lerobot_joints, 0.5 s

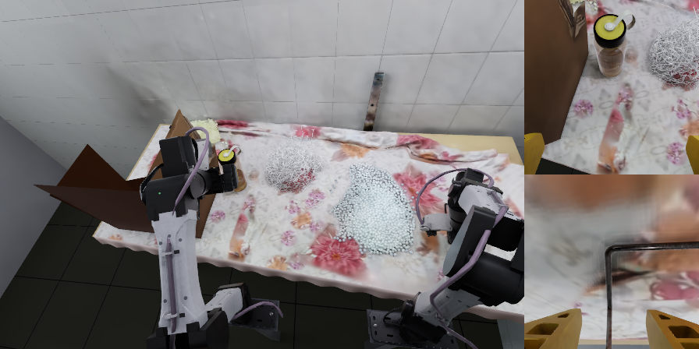R joints -24 97 58 -48 22 -102, 245 -407 46, -10 -36 -93, 97 -22 -1, 41. L joints 13 65 90 -73 3 2, 263 283 333, 66 11 -74, 16 -99 0, 94. Camera -114 5 870, 57 21 -79, 12 -98 -17
{"right_j1.pos": -24.3, "right_j2.pos": 96.7, "right_j3.pos": 58.5, "right_j4.pos": -48.3, "right_j5.pos": 22.0, "right_j6.pos": -102.0, "right_grip.pos": 44, "left_j1.pos": 12.6, "left_j2.pos": 65.2, "left_j3.pos": 89.6, "left_j4.pos": -72.7, "left_j5.pos": 2.5, "left_j6.pos": 2.3, "left_grip.pos": 100}

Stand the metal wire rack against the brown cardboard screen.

{"right_j1.pos": -26.0, "right_j2.pos": 99.3, "right_j3.pos": 54.9, "right_j4.pos": -42.0, "right_j5.pos": 22.6, "right_j6.pos": -103.3, "right_grip.pos": 43, "left_j1.pos": 12.5, "left_j2.pos": 65.2, "left_j3.pos": 89.6, "left_j4.pos": -72.7, "left_j5.pos": 2.5, "left_j6.pos": 2.4, "left_grip.pos": 100}
